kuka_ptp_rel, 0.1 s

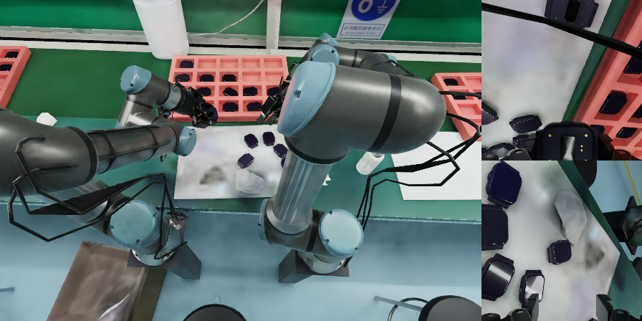R joints 79 -80 112 -86 -62 -58, 392 -74 130, -41 57 -71, -44 56 70, 60. L joints 67 -95 143 -169 -115 45, 407 112 137, 26 -56 -78, 95 30 10, 61. Camera -185 -14 930, 47 2 -88, 4 -100 0

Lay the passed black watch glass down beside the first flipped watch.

R: PTP_REL {A1 0.11, A2 -0.76, A3 0.92, A4 -1.57, A5 -0.79, A6 0.62}
R: GRIP(60.3)
L: PTP_REL {A1 -0.30, A2 -0.02, A3 -0.47, A4 1.63, A5 0.73, A6 0.35}
L: GRIP(21.3)
